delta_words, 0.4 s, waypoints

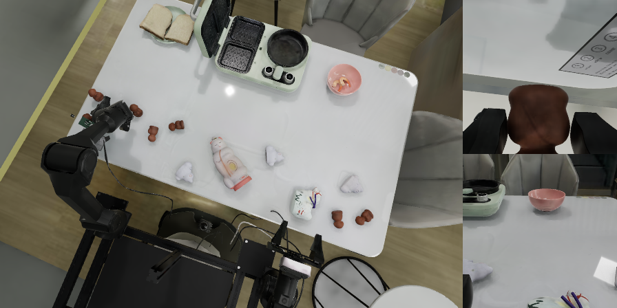R 205 761 -68, 35 11 93, 94 -4 -34, 84. L -507 874 318, -75 65 12, -14 2 -99, 34. Camera 944, 0 98 21, 100 0 0

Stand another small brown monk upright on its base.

L left 3 down 31 away 7 tipnear 1 cw 6 tipleft 6 close 34
